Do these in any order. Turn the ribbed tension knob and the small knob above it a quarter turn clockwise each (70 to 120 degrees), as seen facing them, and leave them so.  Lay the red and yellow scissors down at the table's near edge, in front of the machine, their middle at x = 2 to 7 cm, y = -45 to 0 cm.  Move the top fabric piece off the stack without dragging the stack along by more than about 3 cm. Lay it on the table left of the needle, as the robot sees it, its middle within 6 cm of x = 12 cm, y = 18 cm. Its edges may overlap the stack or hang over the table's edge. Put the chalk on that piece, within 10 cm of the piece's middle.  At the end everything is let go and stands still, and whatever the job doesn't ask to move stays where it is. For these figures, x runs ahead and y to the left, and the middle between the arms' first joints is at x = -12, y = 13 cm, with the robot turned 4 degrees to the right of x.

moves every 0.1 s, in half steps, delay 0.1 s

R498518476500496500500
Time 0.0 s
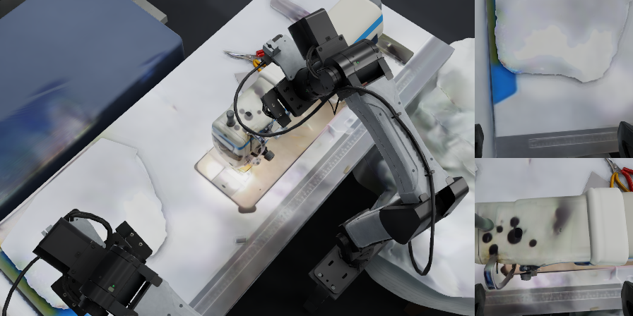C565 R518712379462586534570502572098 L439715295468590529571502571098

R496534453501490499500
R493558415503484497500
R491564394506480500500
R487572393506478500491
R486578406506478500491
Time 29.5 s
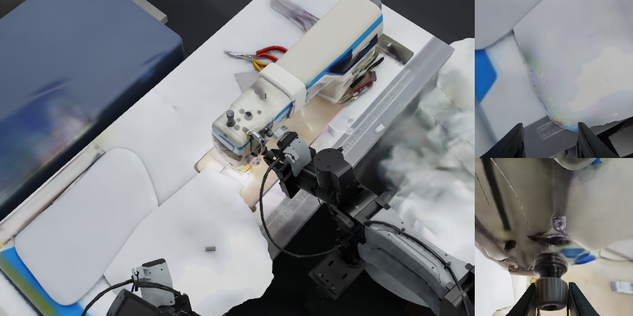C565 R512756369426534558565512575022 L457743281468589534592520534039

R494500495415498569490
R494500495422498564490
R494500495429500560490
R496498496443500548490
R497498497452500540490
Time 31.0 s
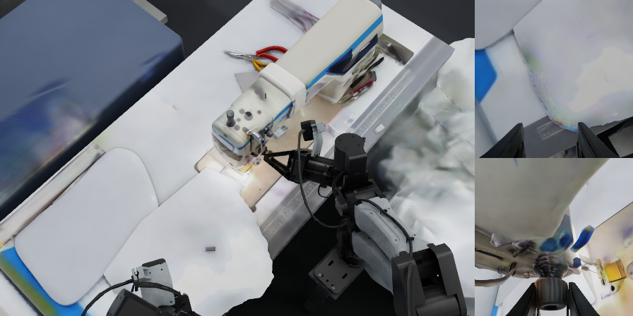C565 R512756368411521540539579546023 L457743281469589534592520534039

R500502500499500499509
hold
hold
hold
R521490492
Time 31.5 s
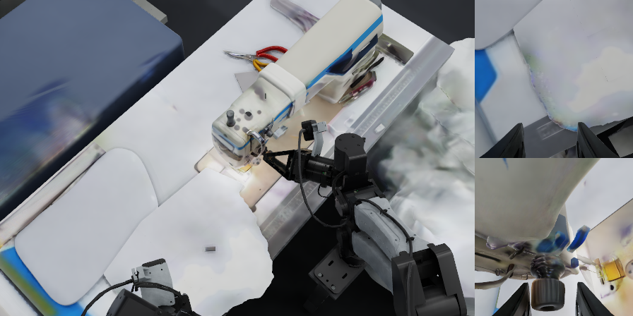C565 R512756369411522541540580544034 L457743281469589534592520534039

R540480483506498497500
R539468481544494478500
R519470477580486457500
R499476475605480439500
R497478486619484430500
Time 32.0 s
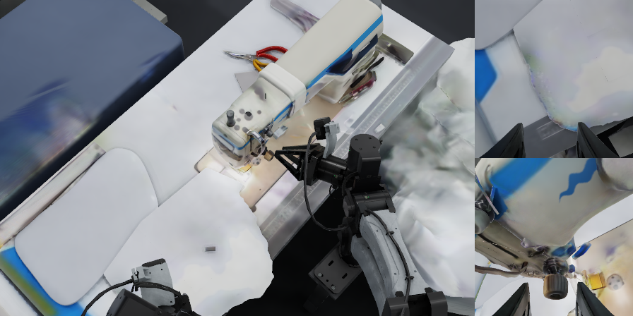C565 R518748367414519547549554568034 L457743281469589534592520534039

R499472499630488426500
R502464507637492424500
R506458511642494424500
R506454511645496424500
R505450513648496424500
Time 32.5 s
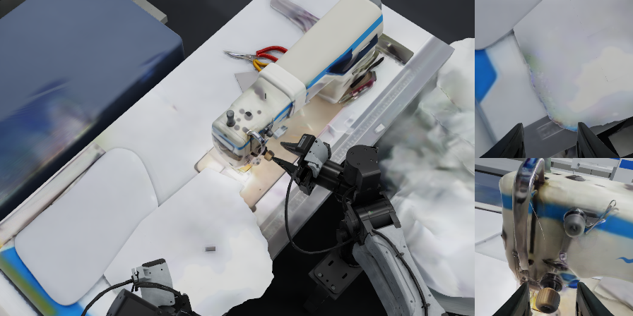C565 R516743366416514553548474584034 L457743281469589534592520534039

R503446511650494425500
R502452513633494435500
R498460511618494445500
R489476512580496462500
R484490515547498478500
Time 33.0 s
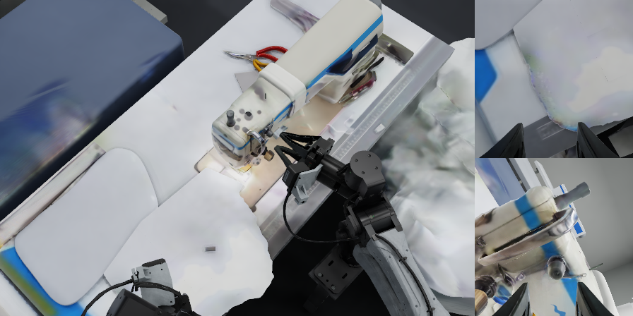C565 R516733367417502556519407531034 L457743281469589534592520534039

R481496518524500489500
R480498516515500495500
R482496519510502498500
R484494518510504501500
R491492513509504502500
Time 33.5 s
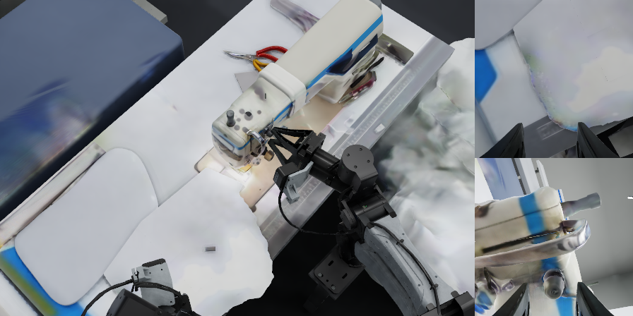C565 R512734370417503555512404524034 L457743281469589534592520534039

R496490507507504504500
R502490504507502504473
R501496501503502503473
R500500500501500501487
R500496500503502503493
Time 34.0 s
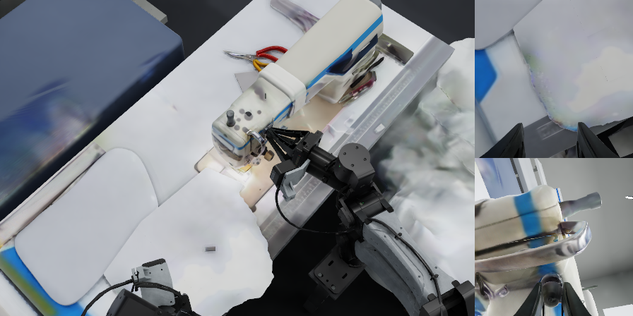C565 R511733371417502556513403522015 L457743281469589534592520534039

R500496500503502503493
R500496500503502503493
R501496501489514515490
R503496503474526525490
R502496504451524545490
R505496507433516558490
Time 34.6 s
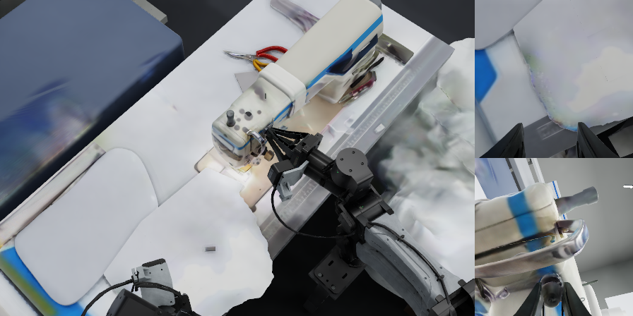C565 R511733371422501563523407529016 L457743281469589534592520534039

R504496504421506571490
R503496503413502578490
R501496501410502580490
R501496501407502583490
R501496501407502583490
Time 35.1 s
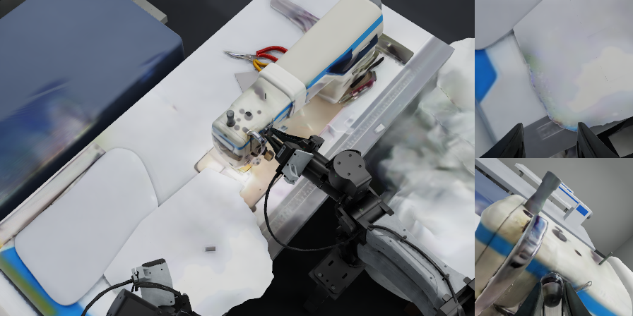C565 R512733371423499564553442562016 L457743281469589534592520534039

R501496501409502582490
R501496501416502577490
R501496501421502571490
R501496501435502560490
R501496501447502549490
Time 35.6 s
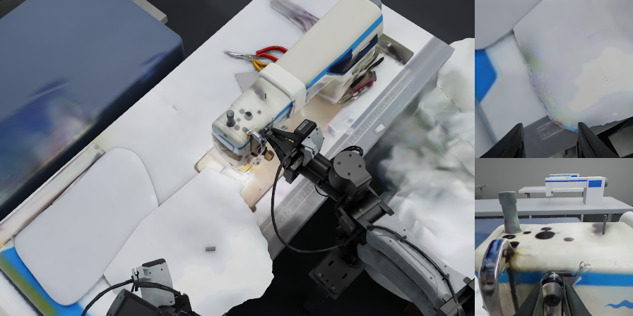C565 R512733372425498566565506575015 L457743281469589534592520534039

R501496501465502533490
R501496501478502521490
R501496501489502512490
R501496501493502507490
hold
